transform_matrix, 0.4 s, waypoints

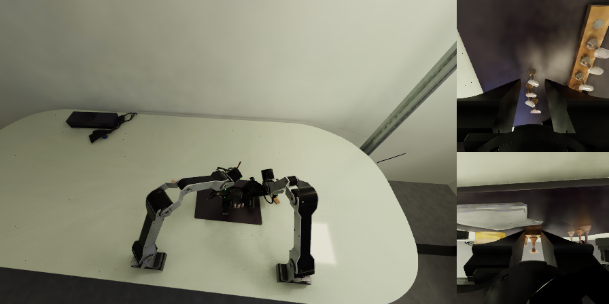R 333 -58 14, 1 86 -51, -100 2 1, 21. L 272 -26 30, -1 -26 -96, 100 -1 -1, 31. Camera -104 -19 905, 63 3 -78, 8 -100 3
right matrix: -0.017 -1.000 0.014 0.333 -0.514 0.021 0.858 -0.058 -0.858 0.007 -0.514 0.014; gripper: 0.021
left matrix: 0.011 1.000 -0.009 0.272 0.965 -0.013 -0.263 -0.026 -0.263 -0.005 -0.965 0.030; gripper: 0.031

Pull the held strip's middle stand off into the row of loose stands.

right gripper: 0.000
left matrix: 0.014 1.000 -0.006 0.297 0.964 -0.015 -0.265 -0.014 -0.265 -0.002 -0.964 0.059; gripper: 0.037
